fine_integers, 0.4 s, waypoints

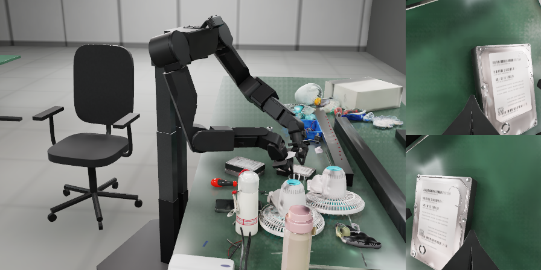R 537 75 33, 38 36 -85, 6 -93 -36, 0. L 551 207 30, 34 -40 -85, -20 -91 35, 0. Base. Camera 975 -1624 828, -42 84 -34, 89 45 0
53687,7474,3344,-27091,179,-5481,0,55062,20713,3037,26857,-1846,5306,0,0,0,0

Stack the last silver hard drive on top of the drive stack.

54089,7055,1602,-27223,81,-5522,0,54968,20680,1964,26894,-1797,5241,0,0,0,5
